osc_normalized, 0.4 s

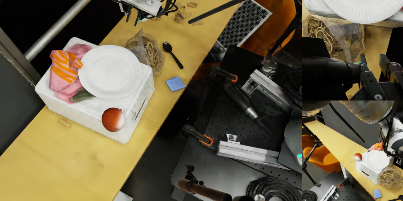R 681 -93 275, 24 16 -96, 95 15 26, 28. Camera 333 414 945, 19 -36 -91, -88 -47 0

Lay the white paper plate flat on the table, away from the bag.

[0.077, 0.029, -0.106, 0.176, -0.079, 0.530, 0.36]
